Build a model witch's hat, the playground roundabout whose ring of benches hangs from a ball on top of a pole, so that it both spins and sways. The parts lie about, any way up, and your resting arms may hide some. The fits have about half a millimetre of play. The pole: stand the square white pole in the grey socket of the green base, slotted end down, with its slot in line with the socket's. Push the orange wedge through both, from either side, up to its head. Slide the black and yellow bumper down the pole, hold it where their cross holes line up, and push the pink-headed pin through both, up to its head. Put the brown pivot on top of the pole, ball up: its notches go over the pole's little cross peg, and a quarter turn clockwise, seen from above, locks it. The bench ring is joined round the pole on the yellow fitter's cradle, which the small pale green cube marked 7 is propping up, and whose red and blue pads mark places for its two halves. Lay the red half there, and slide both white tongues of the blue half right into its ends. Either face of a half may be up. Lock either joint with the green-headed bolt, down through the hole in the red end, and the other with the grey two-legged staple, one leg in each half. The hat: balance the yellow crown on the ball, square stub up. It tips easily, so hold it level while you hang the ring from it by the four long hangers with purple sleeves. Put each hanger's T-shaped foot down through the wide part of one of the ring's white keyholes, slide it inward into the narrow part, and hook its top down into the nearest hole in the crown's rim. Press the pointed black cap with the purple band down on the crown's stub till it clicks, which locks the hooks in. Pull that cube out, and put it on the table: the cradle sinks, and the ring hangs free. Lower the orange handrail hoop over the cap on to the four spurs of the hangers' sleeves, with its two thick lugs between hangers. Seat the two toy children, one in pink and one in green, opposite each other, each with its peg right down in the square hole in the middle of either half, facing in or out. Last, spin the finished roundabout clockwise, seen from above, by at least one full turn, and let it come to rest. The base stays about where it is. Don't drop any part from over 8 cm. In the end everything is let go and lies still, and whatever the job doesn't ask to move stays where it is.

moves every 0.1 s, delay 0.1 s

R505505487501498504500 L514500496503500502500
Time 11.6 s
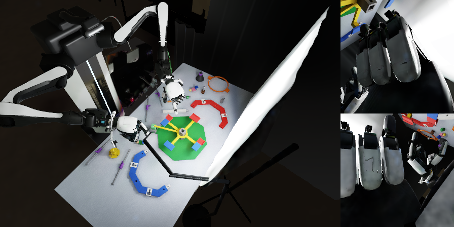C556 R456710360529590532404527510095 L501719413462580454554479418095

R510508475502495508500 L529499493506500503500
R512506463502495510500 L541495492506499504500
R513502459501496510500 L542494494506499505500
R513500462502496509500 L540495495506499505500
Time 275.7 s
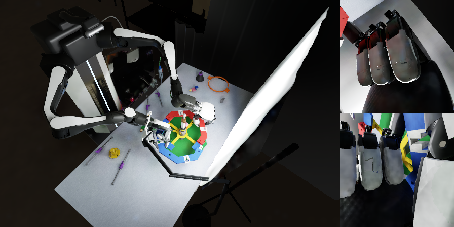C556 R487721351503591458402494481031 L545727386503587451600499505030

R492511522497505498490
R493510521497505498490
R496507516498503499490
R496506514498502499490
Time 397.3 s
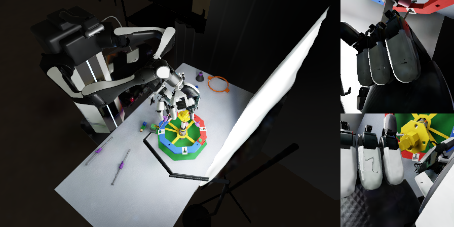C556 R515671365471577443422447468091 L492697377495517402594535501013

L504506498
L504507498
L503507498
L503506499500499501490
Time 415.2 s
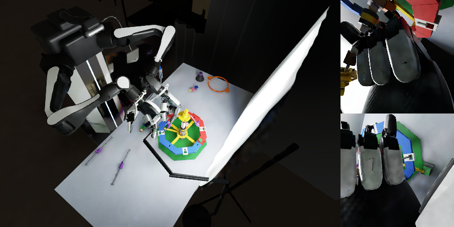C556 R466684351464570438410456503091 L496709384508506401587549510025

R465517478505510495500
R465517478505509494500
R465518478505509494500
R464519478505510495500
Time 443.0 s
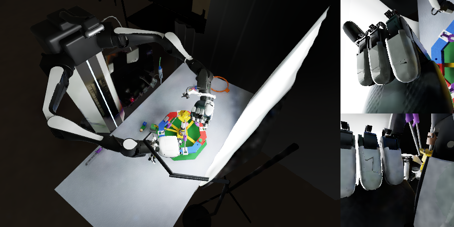C556 R498709346518566573402515511043 L536659354526453416487585449039

R458510491495505503509
R458513493494506505511
R458514494493506505510
R460514495493506505508
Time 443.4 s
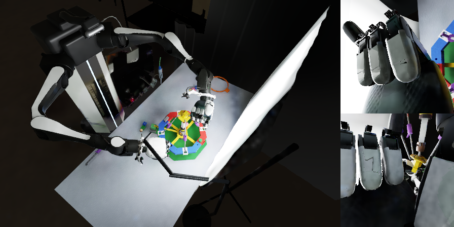C556 R484714345519572567402511516050 L536659354526453416487585449039

R459515496492508505511
R460515494490509504510
R460515495490509505508
R460514495491508505510
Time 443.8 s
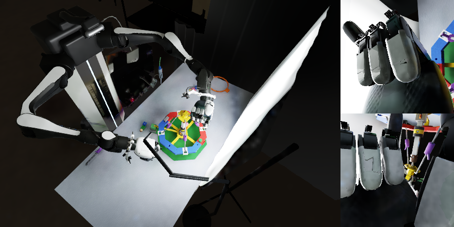C556 R471719344521580557403508525057 L536659354526453416487585449039

R459513495492509505509
R460513494491509505508
R459512494491508505510
R458510495492508505509
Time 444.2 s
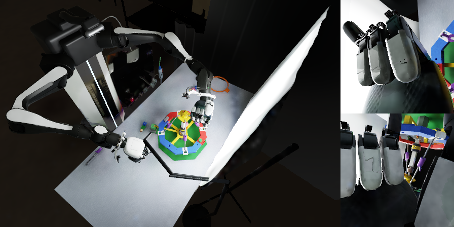C556 R457725343522587545406505535062 L536659354526453416487585449039

R458509495493508506507
R458507496494508506509
R458506498495507507508
R458506498495507507507
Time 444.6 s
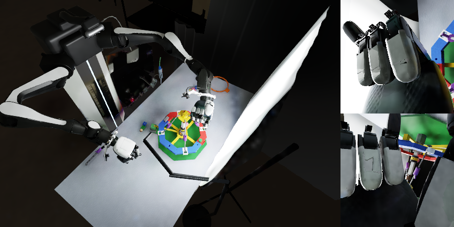C556 R442728342519591536410502543067 L536659354526453416487585449039

R458505500495507507509
R458505501495507508509
R459504502495507508507
R459504503495507508510
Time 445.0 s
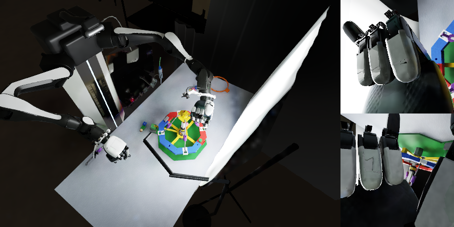C556 R428730343514595529414497552072 L536659354526453416487585449039

R459505503495506508509
R459506504495506509507
R459507503494504509511
R460509502494503508510
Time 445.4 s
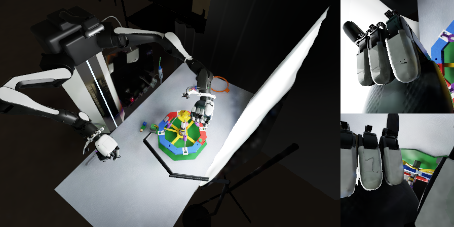C556 R413732345506597522420492559077 L536659354526453416487585449039

R459510501493503509508
R459512499492501509511
R461514500493499507510
R461515499494499507508
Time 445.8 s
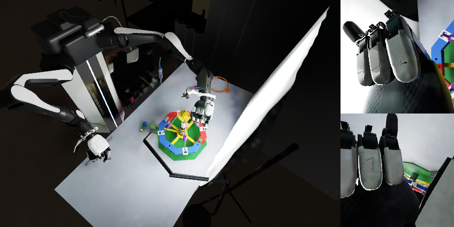C556 R400735344499599512422491563085 L536659354526453416487585449039

R470511500496500506506
R476509501498499504500
R480508502499498502500
R479507500499498502500
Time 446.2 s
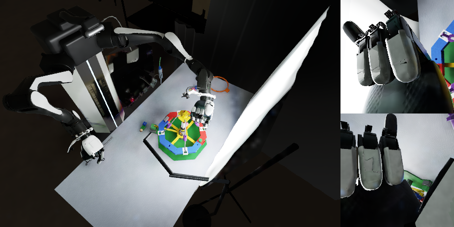C556 R390739345494600507422491562088 L536659354526453416487585449039

R482506500499498502500
R485505499498498502500
R488504500
R490504501
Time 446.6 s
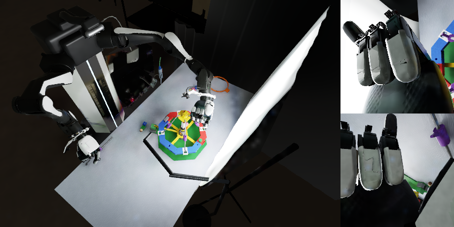C556 R384741345492600506421490561088 L536659354526453416487585449039

R492504500
R492503499499499501500
R492503499
R495502500
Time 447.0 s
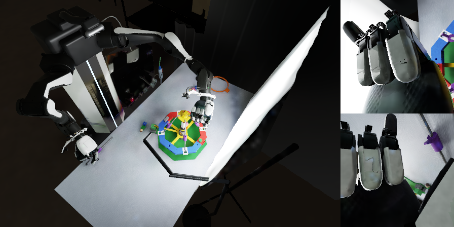C556 R381742345492600505421490560088 L536659354526453416487585449039

R498501500
hold
hold
hold
R505500504500499499485
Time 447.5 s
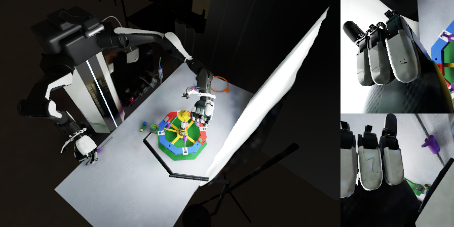C556 R380742345491599505421490560088 L536659354526453416487585449039

R509500509500500499485
R517501517499500497472
R525503523500499494477
R529505527501499493469
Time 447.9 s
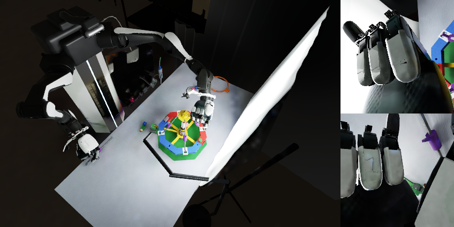C556 R384742347492600502420493559068 L536659354526453416487585449039

R527505526501499494479
R521504522502500495488
R517506518502500496489
R514506513500500497491
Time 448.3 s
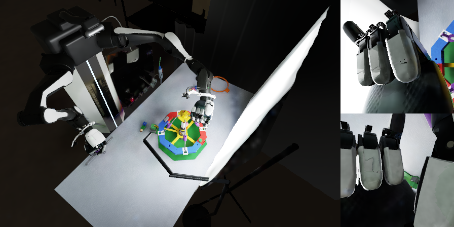C556 R392743354498600501418498557041 L536659354526453416487585449039

R513507511500500497494
R508509508501501498495
R503509505
R501509502
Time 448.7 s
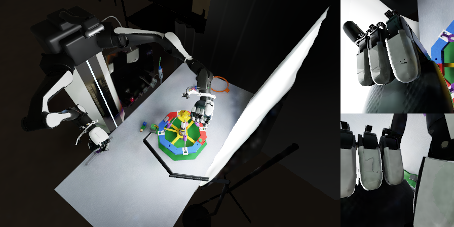C556 R396745358501600501418500558033 L536659354526453416487585449039

R500509501
R500509501
R500508501
R500505501
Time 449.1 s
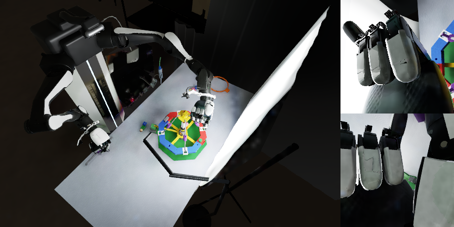C556 R396748358501600501419500558032 L536659354526453416487585449039

R500502500
R500501500500499501470
R500501499500499501470
R500500499500500500484
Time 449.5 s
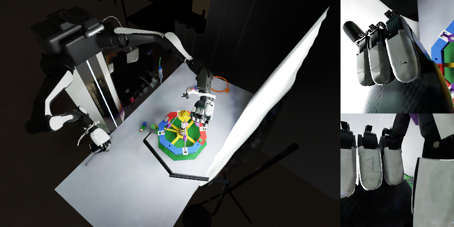C556 R396749358501600501418500558017 L536659354526453416487585449039

R500500500500500500490
R500500500500500500490
R500500500500500500490
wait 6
R503490500 L512496508501496503500
R505479501499498500490 L524492516502493506500
R507476501 L524490517501494505500
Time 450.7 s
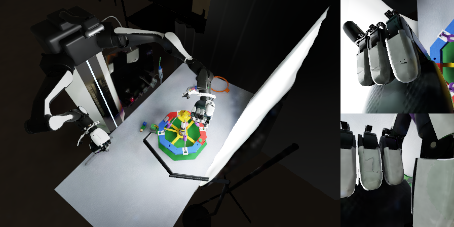C556 R396748358499600501418499557014 L537659354529455416485585450039

R519479501497495498490 L522494522501493507500
R531483502495492498490 L520498525503492510500
R536486505496491497490 L515499525503494509500
R537485505495492496490 L507499523503495508500
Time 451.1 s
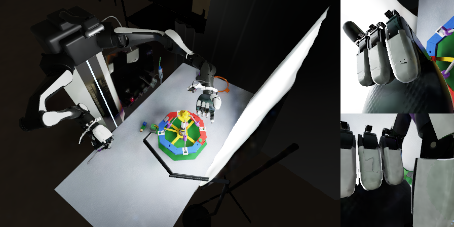C556 R403741358499600495414502550014 L545657361543462418480585451039

R538484504494492495490 L501501521503494509500
R539483503494492495490 L497501521503494509500
R526490504497496496490 L496500514502497504500
R526488504497496496490 L494504508500498503500
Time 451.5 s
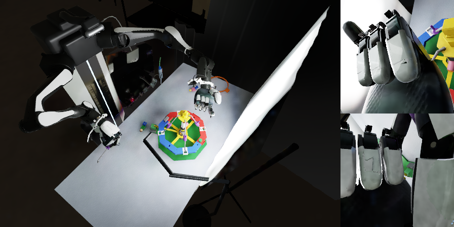C556 R416735359504599486409509540014 L547658368554472420474584453039

R529485505495495497490 L493511504500497506500
R536481505494494496490 L490515503500497508500
R526488506497496496490 L493510502500499504500
R526488507497497496490 L497504502
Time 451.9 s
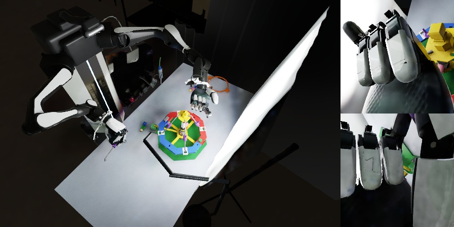C556 R425730359507597478406514532014 L544661369558477422469582452039

R529485506495496498490
R536480509495495496490 L501501502
R526486508497497496490
R526488510497497497490
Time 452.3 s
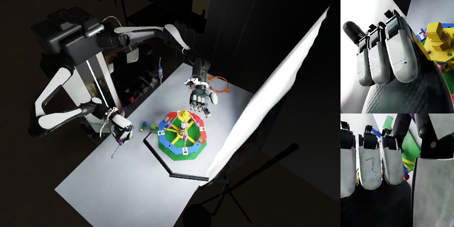C556 R435724360510595471405518526014 L544662370559477422469582452039

R529487511496497500490
R536483515495496499490
R527487513498497497490
R527490516499496499490
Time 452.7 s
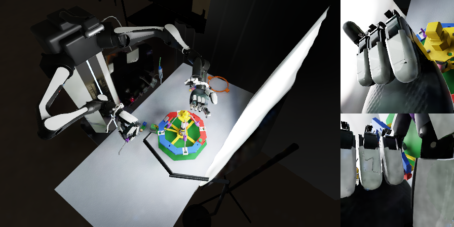C556 R445720363510593464404519521014 L544662370559477423469582452040

R529490517496495503490
R537488520495495502490
R527491518498496499490
R527492519497495501490
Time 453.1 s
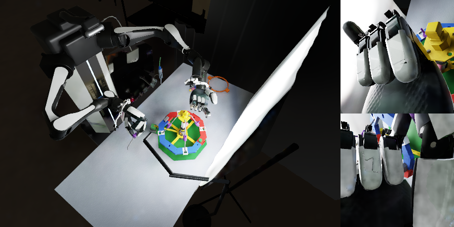C556 R454716367508591459403516515014 L544662370559477423469582452040

R528493520494494504490
R535491524493494504490
R538489528492493503490
R537489529492493503490
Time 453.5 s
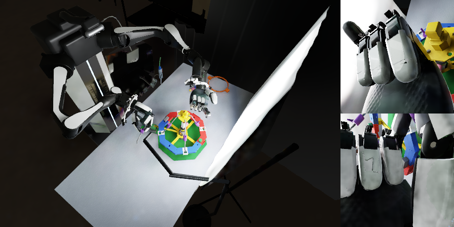C556 R464714372505586450401510508014 L544662370559477423469582452040

R536489529492493503490
R533485529491494503490
R531481528489495502490
R529480527490495502490
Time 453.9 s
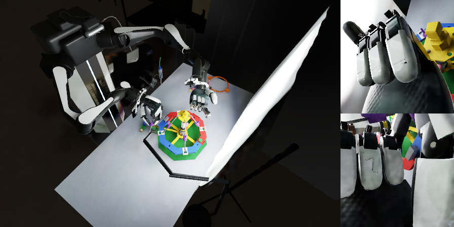C556 R476709380504578438400504499014 L544662370559477423469582452040

R528479526491498502490
R528477525491500501490
R529476525490500501490
R533482525491499500490
